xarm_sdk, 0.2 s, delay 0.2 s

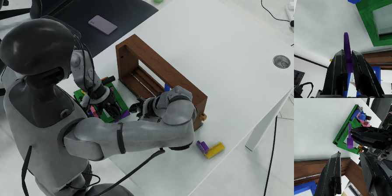R 213 -60 114, -15 62 -77, -37 69 63, 28. L 188 -11 71, 17 -53 -83, 74 63 -24, 10. Camera -168 -475 1054, 40 38 -84, 69 -72 0
right.set_servo_cartesian([213.3, -60.2, 114.5, 140.8, 7.3, -157.7])
right.set_gripper_position(294)
left.set_servo_cartesian([187.9, -11.2, 71.5, -163.8, 30.0, 138.4])
left.set_gripper_position(112)

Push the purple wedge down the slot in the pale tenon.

right.set_servo_cartesian([213.3, -60.3, 114.5, 140.8, 7.2, -157.6])
right.set_gripper_position(303)
left.set_servo_cartesian([188.7, -16.5, 69.8, -164.2, 30.2, 136.9])
left.set_gripper_position(0)
